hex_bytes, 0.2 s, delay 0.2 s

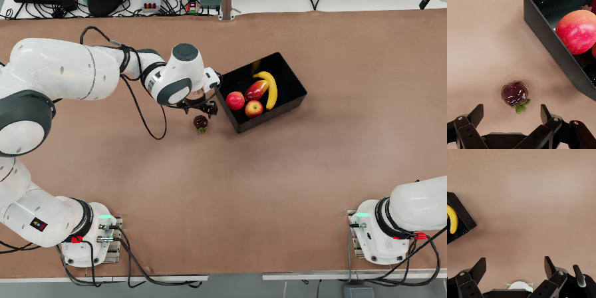R 593 574 627, 1 99 -11, 100 -1 -4, 89. L -109 933 485, 1 100 -1, 97 -1 -24, 90. Camera 1034, -1 94 34, 100 1 0

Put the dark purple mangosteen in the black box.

8008008008008008000127FC80890D7FA801817000
